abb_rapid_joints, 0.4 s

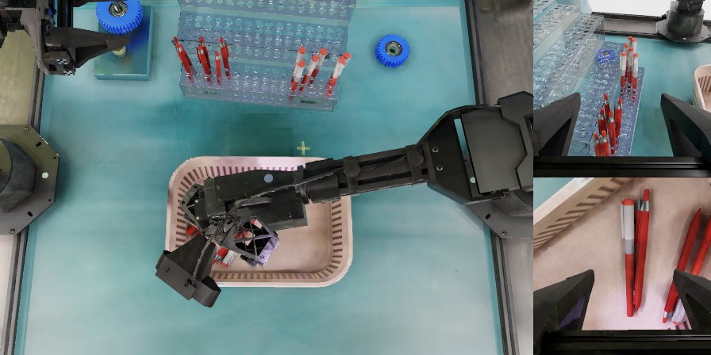R joints 8 38 -26 8 78 -49, -102 45 79, -13 -2 -99, 56 82 -9, 63. L joints 67 -29 57 84 -60 -64, 176 196 260, 10 -98 -16, -99 -11 2, 62. Camera -161 6 793, 21 -2 -98, 0 -100 2
T_ROB_R: MoveAbsJ [8.4,38.0,-26.0,7.7,78.0,-49.3], vmax, fine, tool0;
T_ROB_R: g_MoveTo 63.1;
T_ROB_L: MoveAbsJ [66.8,-29.4,57.4,84.2,-60.4,-63.7], vmax, fine, tool0;
T_ROB_L: g_MoveTo 62.0;

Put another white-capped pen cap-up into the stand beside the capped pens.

T_ROB_R: MoveAbsJ [8.8,36.6,-25.1,7.7,78.1,-49.3], vmax, fine, tool0;
T_ROB_R: g_MoveTo 63.8;
T_ROB_L: MoveAbsJ [66.9,-28.5,56.2,83.1,-61.5,-63.0], vmax, fine, tool0;
T_ROB_L: g_MoveTo 63.4;
